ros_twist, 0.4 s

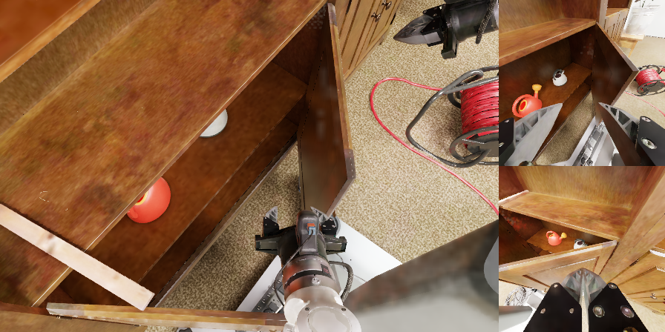R 272 -374 69, 70 31 -65, 41 -91 0, 0. L 244 2 -27, 50 -60 -62, -79 -61 -5, 62. Camera 179 217 702, 24 -30 -92, -79 -62 0

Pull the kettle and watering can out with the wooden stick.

right_twist: {linear: {x: 0.000, y: 0.000, z: 0.000}, angular: {x: 0.00, y: 0.00, z: 0.00}}
right_gripper: {position: 0.000}
left_twist: {linear: {x: 0.064, y: 0.114, z: 0.042}, angular: {x: -0.03, y: -0.09, z: 0.42}}
left_gripper: {position: 0.061}
